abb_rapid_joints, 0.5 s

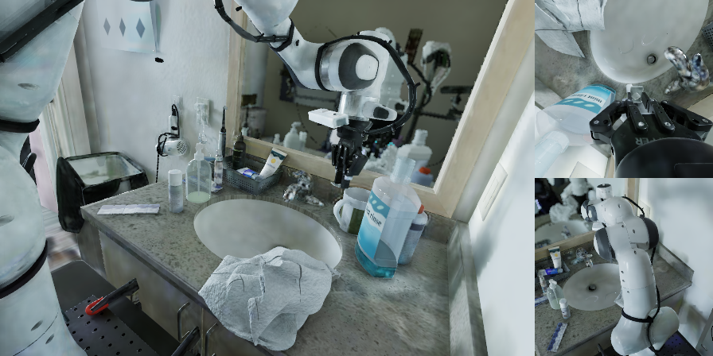R joints -8 24 -14 -94 2 115 22, 614 -229 152, -7 -4 -100, 70 71 -8, 28. Camera -35 -369 403, 80 45 -39, 53 -84 11
MoveAbsJ [-7.5,24.0,-13.9,-94.0,2.4,114.6,22.2], vmax, fine, tool0;
g_MoveTo 27.7;

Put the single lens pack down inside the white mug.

MoveAbsJ [-10.5,34.5,-13.7,-77.5,3.8,109.0,20.8], vmax, fine, tool0;
g_MoveTo 0.0;
